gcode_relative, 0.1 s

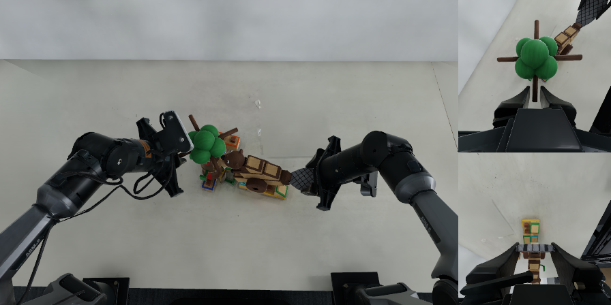R 256 -179 149, 10 36 -93, -96 26 0, 56. L 277 115 221, 37 -35 -86, -87 -46 -19, 17. Camera 2 2 849, 42 1 -91, 1 -100 0

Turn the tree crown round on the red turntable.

T1 G91 G1 X0.0 Y0.0 Z0.0 A0.0 B0.0 C0.0 S53.2
T2 G91 G1 X-1.0 Y-0.8 Z0.1 A-0.2 B0.3 C0.9 S10.2
